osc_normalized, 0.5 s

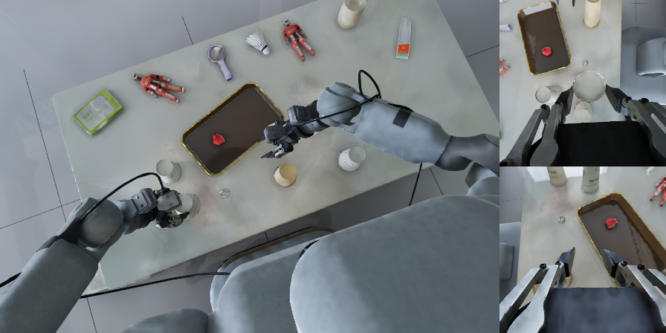R 364 -36 110, 5 57 -82, 100 -9 0, 50. L 270 228 175, 7 -41 -91, -98 -17 0, 55. Camera 121 85 1156, 19 -6 -98, -32 -95 0

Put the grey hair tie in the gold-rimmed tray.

[-0.204, 0.366, -0.183, 0.000, 0.000, 0.000, 0.03, 0.000, 0.000, 0.000, 0.000, 0.000, 0.000, -0.04]
